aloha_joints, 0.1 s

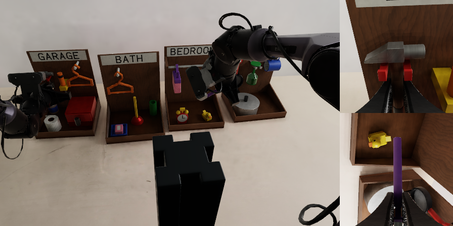R joints 13 110 -82 -24 43 -69, 463 -198 153, 51 -14 -85, 84 26 47, 8. L joints 1 127 -60 3 -55 -2, 558 328 117, 99 2 -14, 3 -100 0, 11. Camera -132 -8 579, 76 -5 -65, -7 -100 0
[0.023, 2.222, -1.052, 0.052, -0.951, -0.029, 0.11, 0.227, 1.911, -1.437, -0.428, 0.747, -1.203, 0.08]

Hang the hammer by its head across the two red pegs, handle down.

[0.022, 2.223, -1.052, 0.052, -0.946, -0.024, 0.00, 0.395, 1.983, -1.503, -0.624, 0.788, -1.273, 0.00]
